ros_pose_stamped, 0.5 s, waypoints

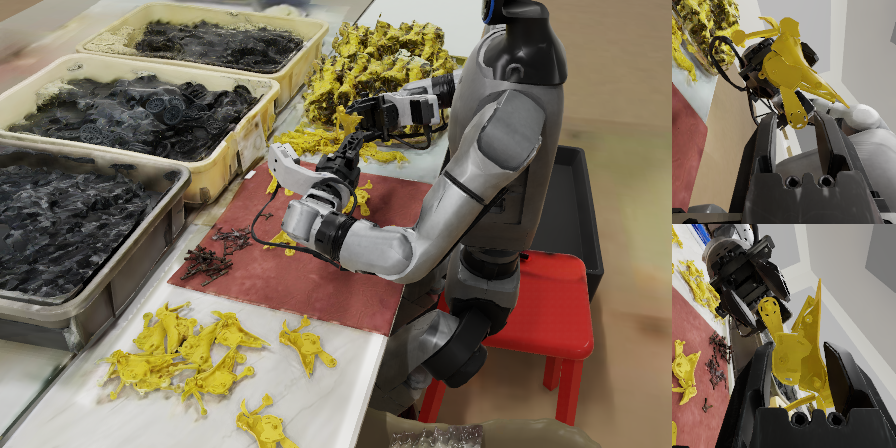R 228 -75 171, 38 90 22, 24 -33 91, 39. L 214 -32 162, -18 -97 17, -16 20 97, 29. Camera 51 863 687, 17 -78 -60, -98 -21 0
right_pose: {position: {x: 0.2284, y: -0.0751, z: 0.1710}, orientation: {x: 0.229, y: 0.580, z: 0.782, w: 0.015}}
right_gripper: {position: 0.0387}
left_pose: {position: {x: 0.2138, y: -0.0324, z: 0.1615}, orientation: {x: 0.631, y: -0.120, z: 0.003, w: 0.766}}
left_gripper: {position: 0.0291}

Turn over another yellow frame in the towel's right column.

right_pose: {position: {x: 0.2282, y: -0.0753, z: 0.1704}, orientation: {x: 0.228, y: 0.581, z: 0.781, w: 0.015}}
right_gripper: {position: 0.0000}
left_pose: {position: {x: 0.2112, y: -0.0375, z: 0.1633}, orientation: {x: 0.626, y: -0.120, z: 0.002, w: 0.770}}
left_gripper: {position: 0.0000}
